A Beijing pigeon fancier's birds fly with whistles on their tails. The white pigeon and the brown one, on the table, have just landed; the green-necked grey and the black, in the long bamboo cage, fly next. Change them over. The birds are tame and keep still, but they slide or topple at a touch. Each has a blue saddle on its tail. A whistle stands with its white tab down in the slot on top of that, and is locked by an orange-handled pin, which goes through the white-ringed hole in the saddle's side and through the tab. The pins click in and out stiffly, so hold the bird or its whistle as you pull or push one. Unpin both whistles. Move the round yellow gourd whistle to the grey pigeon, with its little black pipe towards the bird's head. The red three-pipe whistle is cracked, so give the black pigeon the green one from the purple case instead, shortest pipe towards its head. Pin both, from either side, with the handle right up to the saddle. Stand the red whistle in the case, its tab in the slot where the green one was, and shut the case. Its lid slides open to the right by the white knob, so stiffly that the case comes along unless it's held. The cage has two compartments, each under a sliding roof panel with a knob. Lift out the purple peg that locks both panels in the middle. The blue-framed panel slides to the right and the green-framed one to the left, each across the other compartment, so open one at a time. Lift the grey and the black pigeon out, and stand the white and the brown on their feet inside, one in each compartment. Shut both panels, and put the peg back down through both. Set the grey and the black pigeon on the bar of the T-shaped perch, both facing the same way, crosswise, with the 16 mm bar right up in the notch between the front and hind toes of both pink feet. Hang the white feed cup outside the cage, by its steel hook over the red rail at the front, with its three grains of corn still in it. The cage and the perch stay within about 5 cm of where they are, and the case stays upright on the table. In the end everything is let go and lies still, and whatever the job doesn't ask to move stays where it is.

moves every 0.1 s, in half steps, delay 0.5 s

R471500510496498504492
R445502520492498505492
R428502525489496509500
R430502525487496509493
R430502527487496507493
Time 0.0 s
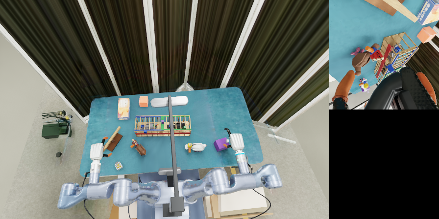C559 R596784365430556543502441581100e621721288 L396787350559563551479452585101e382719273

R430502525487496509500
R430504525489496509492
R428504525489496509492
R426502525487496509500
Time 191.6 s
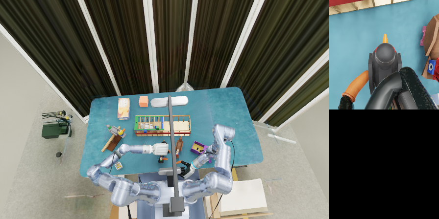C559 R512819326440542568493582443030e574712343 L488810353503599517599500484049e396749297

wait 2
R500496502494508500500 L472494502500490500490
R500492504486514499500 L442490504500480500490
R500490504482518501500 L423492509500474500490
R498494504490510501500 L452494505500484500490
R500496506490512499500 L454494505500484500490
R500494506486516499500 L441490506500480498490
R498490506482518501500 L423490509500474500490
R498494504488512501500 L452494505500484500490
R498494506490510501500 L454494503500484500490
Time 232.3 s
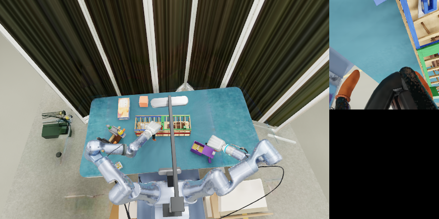C559 R575798351483596478417498555033e610692308 L481793374538590478546503589085e404713323

R503514492500498500500 L553512494495500492500
R502512494 L561514494493498491500
R505514492500496500500 L577516489493500489500
R502510494 L551512493495500492500
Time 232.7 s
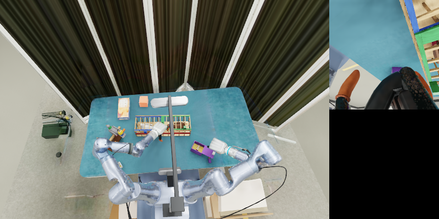C559 R578802349486596478413499550033e611695308 L493796374543587474546504589085e410719328

R500506494 L551512491495500492500
R500506494 L563512492495500492500e545518513
R502508494 L577514485493502489500e555520514
R502506494 L551512489496502494500
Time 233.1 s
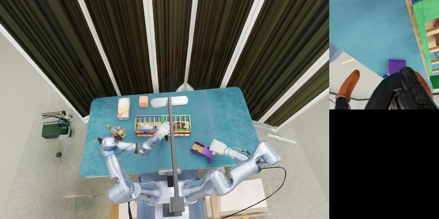C559 R579805348487597478412499548033e612698309 L504799373548583471546505589085e418724332

R502502496 L551510487497500492500
L563510486495500490500
L576512479493502489500
R498500496 L551508483494500494500
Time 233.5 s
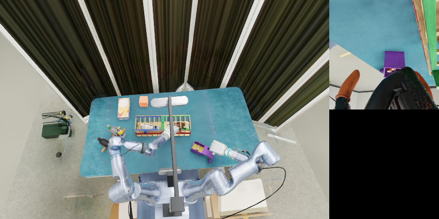C559 R580806347487597478412499548033e613700309 L516801371553578468546506589085e426729334

R498500496 L551506481494500494500
L557508482495500492500
L564510476493500489500
L551508481495500492500
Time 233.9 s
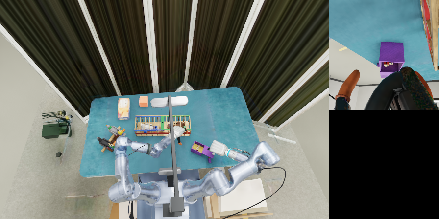C559 R580807347487597478412499548033e613700309 L528803369558574465546506588085e434733335

L535518488e530510498
L522524493e522508497
L513526493498502500500
L513520493
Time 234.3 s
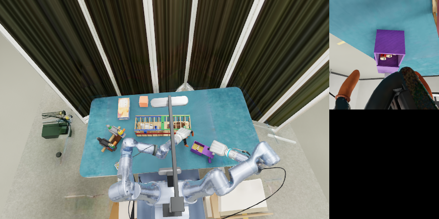C559 R580807347487597478412499548033e613700309 L539805366562569462547507588085e441737335

L510518497
L508516497
L508514495500500498500
L508514495e512496501
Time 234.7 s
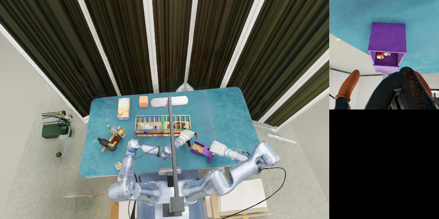C559 R580807347487597477412499548033e613700309 L545808364563567461547507588085e447740334

L506514494e514492503
L504508500
L502504502
hold
